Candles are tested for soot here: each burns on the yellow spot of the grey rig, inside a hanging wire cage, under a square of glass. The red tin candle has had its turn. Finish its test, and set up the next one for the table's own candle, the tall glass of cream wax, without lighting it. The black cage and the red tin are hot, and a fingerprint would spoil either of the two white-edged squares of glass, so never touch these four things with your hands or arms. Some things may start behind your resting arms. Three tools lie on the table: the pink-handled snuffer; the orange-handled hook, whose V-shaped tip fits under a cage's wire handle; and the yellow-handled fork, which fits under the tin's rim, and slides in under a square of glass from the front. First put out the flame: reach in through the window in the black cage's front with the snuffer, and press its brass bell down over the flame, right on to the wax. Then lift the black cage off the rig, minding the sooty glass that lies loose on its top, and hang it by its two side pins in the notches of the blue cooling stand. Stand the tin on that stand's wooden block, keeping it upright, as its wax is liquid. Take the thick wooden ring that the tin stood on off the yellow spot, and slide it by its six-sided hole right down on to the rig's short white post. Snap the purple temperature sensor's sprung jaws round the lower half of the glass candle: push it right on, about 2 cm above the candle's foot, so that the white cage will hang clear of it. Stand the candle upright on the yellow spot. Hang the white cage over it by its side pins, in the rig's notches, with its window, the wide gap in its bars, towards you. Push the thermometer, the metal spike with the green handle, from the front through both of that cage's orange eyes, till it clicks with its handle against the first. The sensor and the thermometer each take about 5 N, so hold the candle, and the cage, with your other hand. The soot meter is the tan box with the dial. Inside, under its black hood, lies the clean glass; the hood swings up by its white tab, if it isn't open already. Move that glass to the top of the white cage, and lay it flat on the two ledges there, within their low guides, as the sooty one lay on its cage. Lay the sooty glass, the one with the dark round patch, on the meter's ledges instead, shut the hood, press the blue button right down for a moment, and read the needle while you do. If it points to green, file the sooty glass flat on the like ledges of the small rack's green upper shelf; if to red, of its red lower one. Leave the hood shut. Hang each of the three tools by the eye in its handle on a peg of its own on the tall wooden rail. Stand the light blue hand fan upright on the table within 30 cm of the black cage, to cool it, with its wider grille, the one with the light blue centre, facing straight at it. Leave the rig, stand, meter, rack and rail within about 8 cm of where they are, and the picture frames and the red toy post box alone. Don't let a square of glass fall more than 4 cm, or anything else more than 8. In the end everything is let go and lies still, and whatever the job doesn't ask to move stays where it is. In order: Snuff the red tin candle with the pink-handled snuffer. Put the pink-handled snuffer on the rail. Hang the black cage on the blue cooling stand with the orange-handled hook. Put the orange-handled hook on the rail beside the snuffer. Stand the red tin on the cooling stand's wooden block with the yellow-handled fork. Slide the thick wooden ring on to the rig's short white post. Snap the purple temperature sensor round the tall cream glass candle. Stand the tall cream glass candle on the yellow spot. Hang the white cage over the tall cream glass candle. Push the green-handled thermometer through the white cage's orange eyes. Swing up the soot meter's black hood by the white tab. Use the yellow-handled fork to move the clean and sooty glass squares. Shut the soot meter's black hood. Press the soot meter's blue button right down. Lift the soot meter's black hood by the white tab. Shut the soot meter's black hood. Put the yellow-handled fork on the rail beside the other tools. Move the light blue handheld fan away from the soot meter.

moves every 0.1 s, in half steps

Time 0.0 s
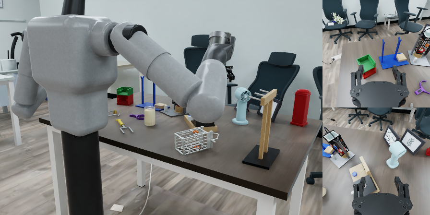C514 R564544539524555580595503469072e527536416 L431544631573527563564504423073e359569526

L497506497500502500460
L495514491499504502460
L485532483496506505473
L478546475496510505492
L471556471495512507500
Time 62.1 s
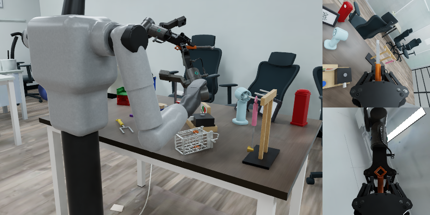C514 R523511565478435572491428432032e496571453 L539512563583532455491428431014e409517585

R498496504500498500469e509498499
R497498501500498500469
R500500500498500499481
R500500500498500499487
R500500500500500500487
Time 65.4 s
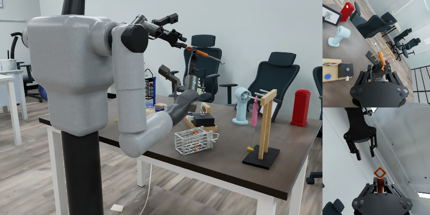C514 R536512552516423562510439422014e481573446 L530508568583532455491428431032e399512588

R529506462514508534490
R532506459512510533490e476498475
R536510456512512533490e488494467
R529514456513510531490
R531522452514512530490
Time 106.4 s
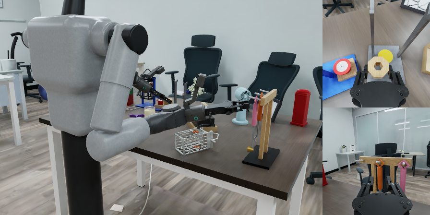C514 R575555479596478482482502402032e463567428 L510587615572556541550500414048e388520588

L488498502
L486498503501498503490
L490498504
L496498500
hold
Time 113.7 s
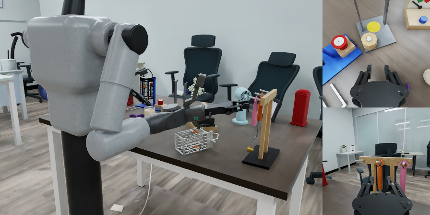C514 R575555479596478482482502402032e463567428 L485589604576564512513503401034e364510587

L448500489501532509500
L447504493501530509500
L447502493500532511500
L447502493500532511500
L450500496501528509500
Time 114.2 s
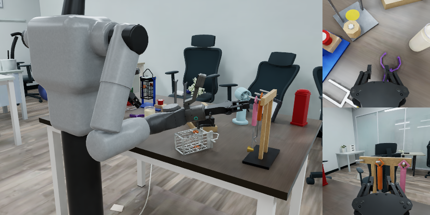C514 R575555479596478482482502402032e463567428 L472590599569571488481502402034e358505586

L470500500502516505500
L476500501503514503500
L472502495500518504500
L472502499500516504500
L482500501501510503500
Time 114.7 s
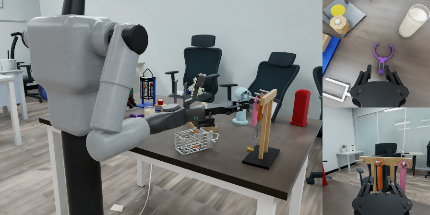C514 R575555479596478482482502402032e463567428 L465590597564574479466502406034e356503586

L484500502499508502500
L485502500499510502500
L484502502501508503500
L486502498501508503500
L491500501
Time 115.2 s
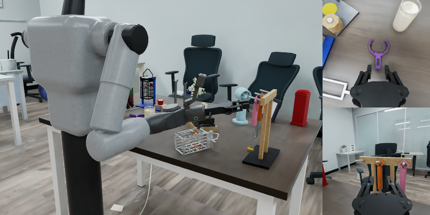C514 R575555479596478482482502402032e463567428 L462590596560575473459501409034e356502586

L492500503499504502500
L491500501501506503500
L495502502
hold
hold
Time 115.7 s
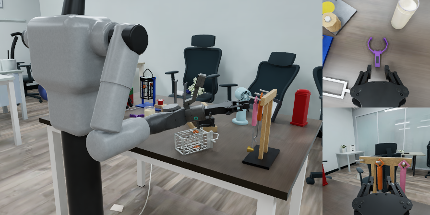C514 R575555479596478482482502402032e463567428 L460590596559576472457501410034e357502586

hold
L503506499
L505510498
L510522496
L513530495
L509522495
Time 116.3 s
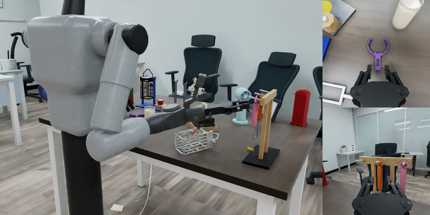C514 R575555479596478482482502402032e463567428 L463594595559576472456501410034e359503587

L507518494
L510518498
L509518495
L506516496
L503512497
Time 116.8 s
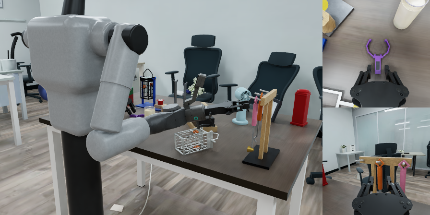C514 R575555479596478482482502402032e463567428 L465598594559576472456501410034e362505587

L505510498
L505512498
L505512498
L503510499
L503506499
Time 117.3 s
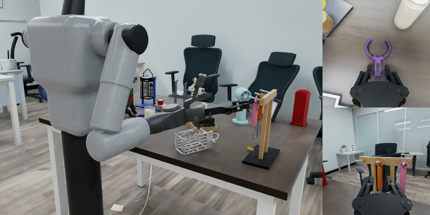C514 R575555479596478482482502402032e463567428 L466600593559576472456501410034e363506588

L502504501498500499467
L502502501498500499467
L500502500500500500481
L500502500500500500487
L500502500500500500487
L500502500500500500487
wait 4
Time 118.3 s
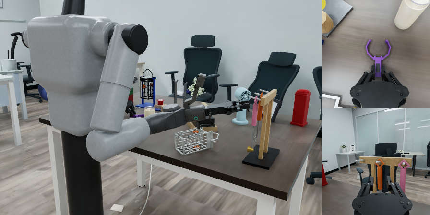C514 R575555479596478482482502402032e463567427 L466600593559576471456500410014e364506588

R496500505499496502540 L498496499
R494500508499494502540 L498490499
R490500520497486501528 L501476498
R483502530497478501509 L503466499500504500490
R475504539495470502500 L510464498501512498490
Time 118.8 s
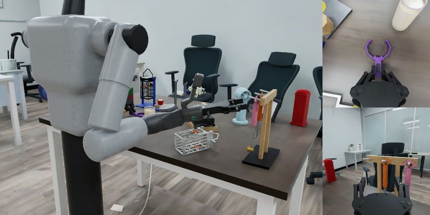C514 R572555484598479495494499400072e463565422 L466597593557576470454500411015e364505588

R472504547494466504500 L514466497501518498490
R470502550494462504500 L521478496501526498490
R468502551494462504500e526462437 L523490497501534498490
R466504551492462503500e532462440 L526500496501536498490
R467502553492460503500 L526506496502536501490
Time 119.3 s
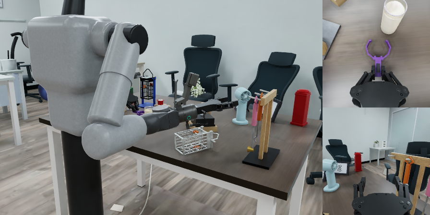C514 R565556497594483529529494404072e468556408 L470594590547576455431500428015e376505590

R468502551492460503500 L525508491502538501490
R468500550493462501500 L527508492501538498490
R469502548495462502500 L524508495500534500490
R469502548494462504500 L521506496500528500490
R469500548492462503500 L519504497501520498490
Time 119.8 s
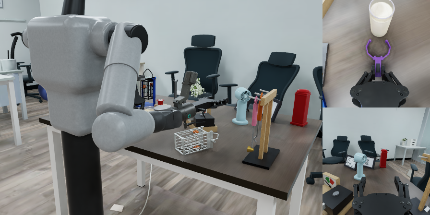C514 R557558511578489561561491421072e477547398 L475597588531576443412500453015e393509590

R468500550493462501500 L513502499501516498490
R468500550493462501500 L506500500500508500490
R471500549493462501500 L506498500e516488498
R469500548493462501500 Le513484499
R469504548493464501500 L498498506
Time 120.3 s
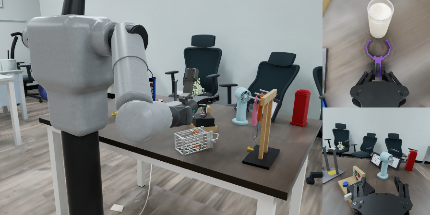C514 R548558524552496585585489448072e491540395 L476597587528576441410499457015e399509589

R463508547492464503500 L500496504
R459510546492462503500 L501496503
R452518541490466502500 L502496501
R448522537490470502500 L502496501
R456520527495476502500 L502496501e512486498
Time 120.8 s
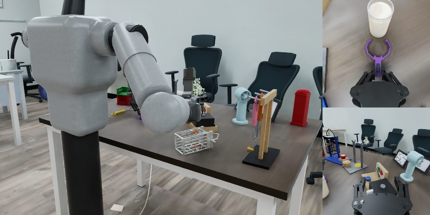C514 R536562535524504597597489477072e503537397 L476597587528576441410500457015e399508589

R457522521493478501500 Le512484498
R445528522490476502500 L498498504
R444526524491476505500
R443528526491476505500 L502496501
R441530527490476502500 L502496501
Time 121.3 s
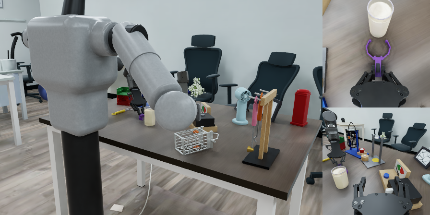C514 R523569541502512599600491499072e509537400 L476597587527576441410499457015e400507589

R442528524490476502500 L502496501
R442526524492476503500 L502496501
R442528525492474503500 L502496501
R443528526492476503500
R446526525492478503500
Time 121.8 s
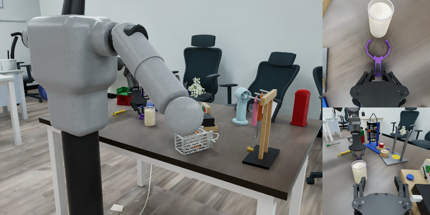C514 R507576548480519596598495521072e514542407 L476597588528576441410500457015e400507589

R447524523492478503500
R455522520493480501500
R470514515496486500500
R476512511496490500500
R476512511495490502500
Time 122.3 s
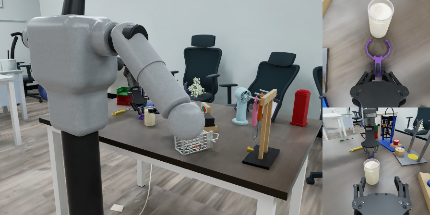C514 R498581552466524591594498535072e516547413 L476597588528576441410500457015e400506589

R478510510497492503500
R485508509499494502500
R487508505498494499500
R490506504498494499500
R487506505497494501500
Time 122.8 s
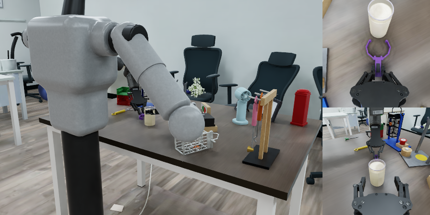C514 R494582553461525588591500541072e516549417 L476597588528576441410500457015e400506589

R489508506
R489506506498496499500
R492504503
hold
hold
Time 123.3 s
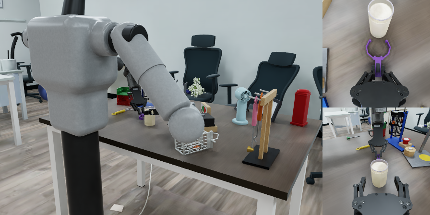C514 R492583554459526587590500543072e516551418 L476597588528576441410500457015e400506589

hold
R498504504
R496504509
R490506520
R486508529
R488510529
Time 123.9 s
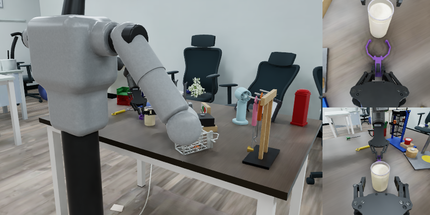C514 R490585559458526587590500543072e515554422 L476597588528576441410500457015e400506589

R492508525
R493506521
R495504517
R498504510
R497504507
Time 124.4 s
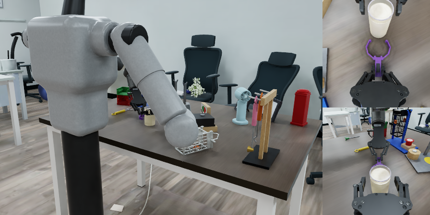C514 R488586563458526587590500543072e514557426 L476597588528576441410500457015e400506589

R495504511
R495504513
R499504508
R500502506
R500502506
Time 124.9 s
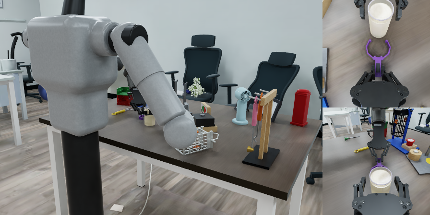C514 R487587565458526587590500543072e513558428 L476597588528576441410500457015e400506589

R500502504500500500460
R502502501500500500460
R502500501500500500460
R500500500500500500460
R500500500500500500460
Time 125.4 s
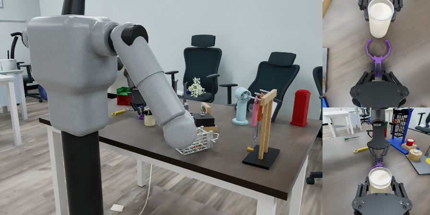C514 R487587565459526587590500543051e513558428 L476597588528576441410500457015e400506589

R500500500500500500460
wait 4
L502500496
L503500493
L506500485500502500490
L509502480
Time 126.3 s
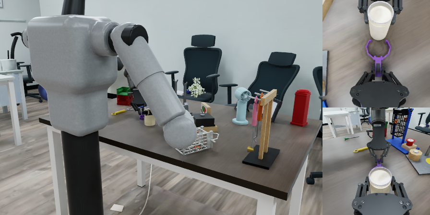C514 R487587565459526587590500543051e513558428 L477597586528576441410500457015e400506589

L510502476
L511500474
L510500476
L509500478
L512500477
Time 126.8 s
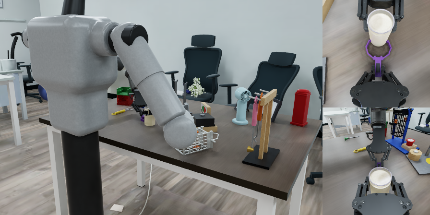C514 R487587565459526587590500543051e513558428 L479597581528576442410500457015e400505589

L512500472
L509498478
L508498482
L510498482
L509500480
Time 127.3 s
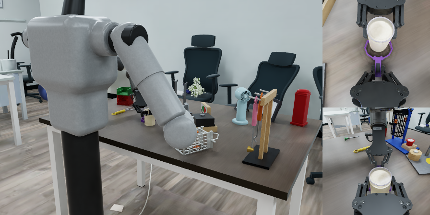C514 R487587565459526587590500543051e513558428 L481597577528576441410500457015e401504589

L509500480
L507500483
L505498489
L505500493
L503500497
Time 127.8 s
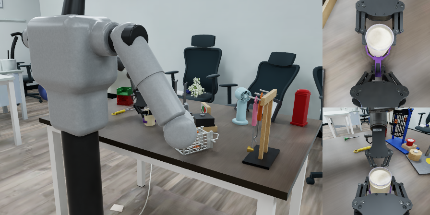C514 R487587565458526587590500543051e513558428 L482597574528576441409500458015e401504589

L503500497
hold
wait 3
L501500498500500500519
L501500498498500499519
L501500498498500499515
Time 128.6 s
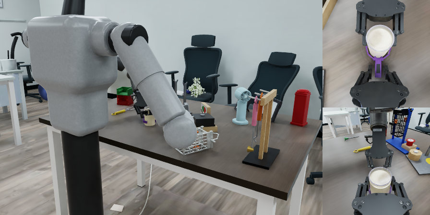C514 R487587565459526587590500543051e513558428 L482597574528576441409500458031e401504589

hold
hold
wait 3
L499498502
L498488506
L495480511
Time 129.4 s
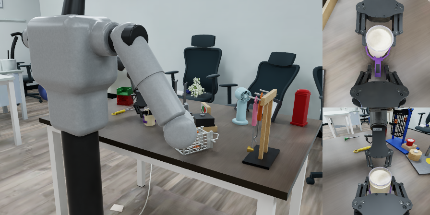C514 R487587565459526587590500543051e513558428 L482596574528575440409500458032e401503589

L491464522
L488454528
L490452528
L491456527
L491468520
